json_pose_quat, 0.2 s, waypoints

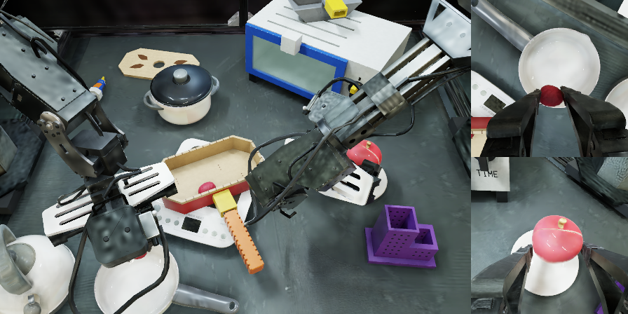R -33 -183 60, 54 -72 -44, -71 -67 24, 53. L -190 147 79, -22 -12 -97, -47 88 0, 20. Camera -425 2 559, 63 2 -77, 1 -100 -2
{"right": {"position": [-0.033, -0.183, 0.060], "rotation": [0.301, 0.801, -0.276, 0.438], "gripper": 0.053}, "left": {"position": [-0.190, 0.147, 0.079], "rotation": [0.125, 0.238, -0.963, 0.033], "gripper": 0.020}}

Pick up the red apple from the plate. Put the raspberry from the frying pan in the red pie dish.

{"right": {"gripper": 0.040}, "left": {"position": [-0.162, 0.130, 0.100], "rotation": [0.131, 0.232, -0.963, 0.045], "gripper": 0.010}}
